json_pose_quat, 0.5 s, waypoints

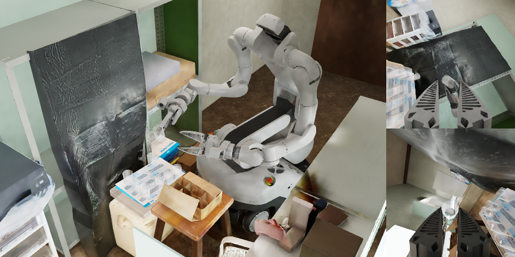R 559 -112 215, 83 56 -6, 17 -35 -92, 49. L 526 29 224, 62 -78 4, -31 -19 93, 62. Camera 1290 1246 1272, -46 -68 -56, -83 56 0
{"right": {"position": [0.559, -0.112, 0.215], "rotation": [0.532, -0.696, 0.211, -0.434], "gripper": 0.049}, "left": {"position": [0.526, 0.029, 0.224], "rotation": [0.627, 0.684, 0.103, 0.358], "gripper": 0.062}}

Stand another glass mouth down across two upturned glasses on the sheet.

{"right": {"position": [0.555, -0.088, 0.226], "rotation": [0.611, -0.620, 0.236, -0.432], "gripper": 0.038}, "left": {"position": [0.540, 0.018, 0.225], "rotation": [0.684, 0.633, 0.136, 0.335], "gripper": 0.063}}
